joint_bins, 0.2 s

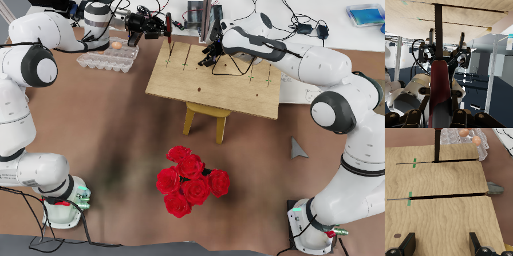R joints 20 34 18 -89 33 146 -71, 619 -3 257, 11 64 -76, 98 -17 0, 71. L joints 5 36 -21 -87 -76 102 -67, 648 150 370, -13 -99 -10, 98 -12 -12, 30. Camera -206 -18 1196, 44 3 -90, 9 -100 2

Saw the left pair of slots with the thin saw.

128 128 128 128 128 128 128 203 131 112 126 118 124 127 133 0
